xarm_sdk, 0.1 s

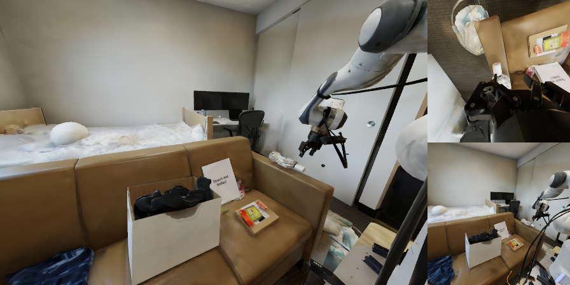R 472 -510 409, 26 -7 -96, 27 96 0, 76. Camera 85 404 736, 81 -51 -29, -53 -85 1
arm.set_servo_cartesian([471.9, -509.8, 409.1, -179.9, 15.6, 164.5])
arm.set_gripper_position(723)

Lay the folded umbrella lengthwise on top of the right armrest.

arm.set_servo_cartesian([477.4, -510.3, 408.1, -180.0, 15.5, 165.2])
arm.set_gripper_position(720)
